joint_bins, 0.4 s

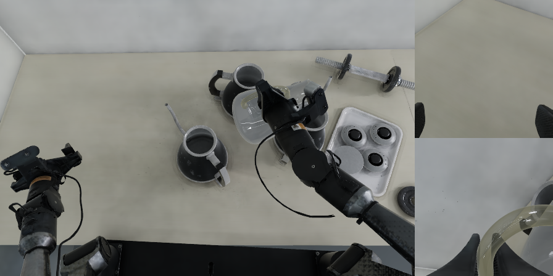R joints 40 74 -49 71 -21 3, 364 -98 327, 92 32 -24, -8 -44 -89, 11. L joints 30 55 -19 -6 3 5, 238 441 180, 71 42 -57, 51 -86 0, 98. Camera 4 -2 869, 40 4 -92, 3 -100 -3

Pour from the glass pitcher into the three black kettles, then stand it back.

157 133 137 139 103 73 0 128 128 128 128 128 128 253
